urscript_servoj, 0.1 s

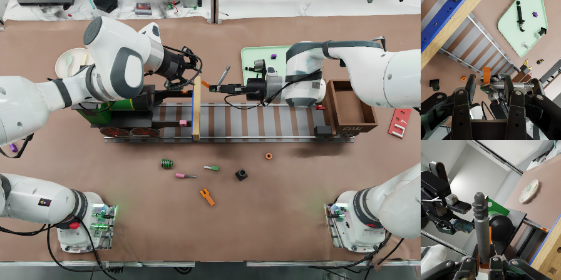R joints 40 5 3 -136 129 124 -95, 374 17 300, 11 99 -13, 54 -17 -82, 13. L joints -12 -14 -35 -136 -49 153 -57, 393 77 346, 21 -57 -79, 68 -50 54, 39. Camera -92 21 1039, 35 1 -94, 0 -100 -1
servoj([0.7011, 0.0888, 0.0451, -2.3741, 2.2580, 2.1665, -1.6621]) # right
rq_move(218) # right
servoj([-0.2109, -0.2497, -0.6167, -2.3717, -0.8564, 2.6650, -0.9958]) # left
rq_move(138) # left

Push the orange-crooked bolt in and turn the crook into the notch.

servoj([0.7012, 0.0917, 0.0463, -2.3682, 2.2513, 2.1669, -1.6480]) # right
rq_move(255) # right
servoj([-0.2115, -0.2322, -0.6239, -2.3693, -0.8574, 2.6811, -0.9918]) # left
